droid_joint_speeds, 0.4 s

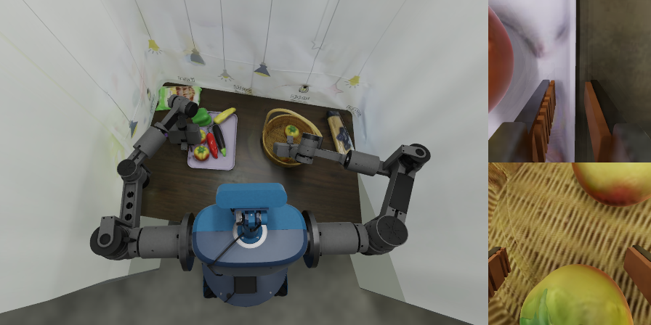R joints 2 61 -101 51 75 82, 423 -186 57, 52 7 -85, -5 -99 -11, 68. L joints -7 87 -36 -97 99 151, 429 264 21, -29 -2 -96, 7 100 -4, 17. Camera -25 23 1173, 32 -2 -95, -2 -100 1

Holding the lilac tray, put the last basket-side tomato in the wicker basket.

[0.27, -0.05, -0.23, 0.24, 0.16, 0.10, 0.00, -0.12, -0.04, -0.08, -0.08, 0.09, -0.04, 0.76]
